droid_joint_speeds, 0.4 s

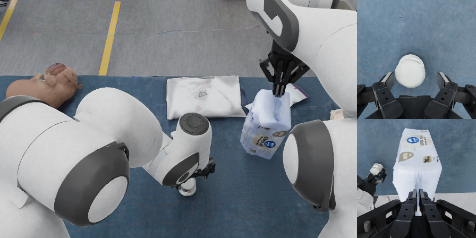R joints 23 8 -23 -100 5 83 -44, 485 -225 337, -43 3 -90, -4 -100 -1, 4. L joints -16 8 -19 -152 7 160 -110, 340 -7 59, 1 -1 -100, 39 -92 1, 73. Camera -107 14 1068, 56 2 -83, 4 -100 0

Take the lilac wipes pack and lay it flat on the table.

[0.00, 0.00, 0.00, 0.00, 0.00, 0.00, 0.00, 1.00, -0.02, -0.35, 0.12, -0.01, -0.22, -0.31, 0.29, 0.14]
